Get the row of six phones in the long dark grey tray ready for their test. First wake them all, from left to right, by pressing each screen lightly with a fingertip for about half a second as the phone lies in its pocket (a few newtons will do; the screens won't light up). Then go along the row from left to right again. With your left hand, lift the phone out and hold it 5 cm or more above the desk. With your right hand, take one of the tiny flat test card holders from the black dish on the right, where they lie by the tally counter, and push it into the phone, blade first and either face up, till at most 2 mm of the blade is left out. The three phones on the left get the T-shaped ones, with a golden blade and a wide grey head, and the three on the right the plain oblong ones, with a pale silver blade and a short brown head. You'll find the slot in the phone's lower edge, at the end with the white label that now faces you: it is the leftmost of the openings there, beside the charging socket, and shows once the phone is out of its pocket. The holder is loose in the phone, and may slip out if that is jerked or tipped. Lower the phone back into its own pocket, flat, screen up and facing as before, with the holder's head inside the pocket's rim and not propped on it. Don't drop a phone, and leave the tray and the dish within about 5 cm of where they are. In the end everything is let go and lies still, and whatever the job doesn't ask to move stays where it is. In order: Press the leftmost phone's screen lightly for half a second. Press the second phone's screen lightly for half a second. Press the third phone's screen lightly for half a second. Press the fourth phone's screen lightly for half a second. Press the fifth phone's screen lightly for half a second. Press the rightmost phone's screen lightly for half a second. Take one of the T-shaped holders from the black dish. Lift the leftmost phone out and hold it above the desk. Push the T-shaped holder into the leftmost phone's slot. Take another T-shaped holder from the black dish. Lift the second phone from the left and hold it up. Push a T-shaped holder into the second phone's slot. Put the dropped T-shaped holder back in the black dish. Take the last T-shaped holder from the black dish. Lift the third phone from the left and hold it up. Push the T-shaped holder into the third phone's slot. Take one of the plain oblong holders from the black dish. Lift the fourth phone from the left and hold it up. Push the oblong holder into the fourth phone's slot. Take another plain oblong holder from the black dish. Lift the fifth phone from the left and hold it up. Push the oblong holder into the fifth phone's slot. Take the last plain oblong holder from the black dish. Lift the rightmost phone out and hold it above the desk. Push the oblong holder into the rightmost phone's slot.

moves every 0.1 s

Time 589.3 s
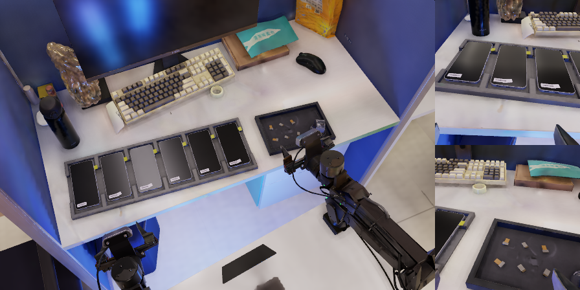C559 R550771417456525586588494547088 L426774347464525590592495538088

L491501510497501499482
L482503521494501498482
L477494529495503500472
L475487533498504502480
L477489530498504502490
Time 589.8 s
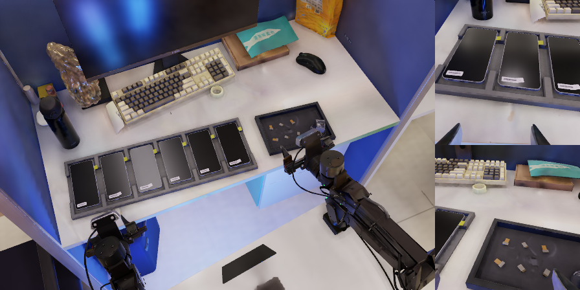C559 R550771417456525586588494547088 L417778356467540585592495538053

L478493529496503501480
L477495529495503500481
L478497528494503500490
L478499528494503500480
L477501528492503499481
